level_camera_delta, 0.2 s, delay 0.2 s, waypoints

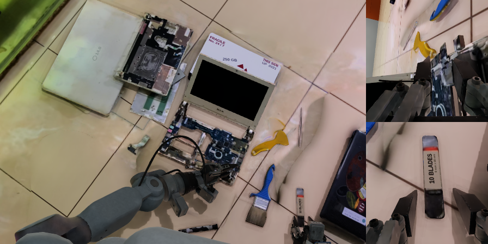R 365 1452 84, 3 75 66, 100 0 -4, 45. L 155 1421 236, 87 38 31, -22 87 -44, 21. Camera 1467, 0 97 26, 100 0 0

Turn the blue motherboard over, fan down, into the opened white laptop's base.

R499504503502501501462 L477511492495500504507
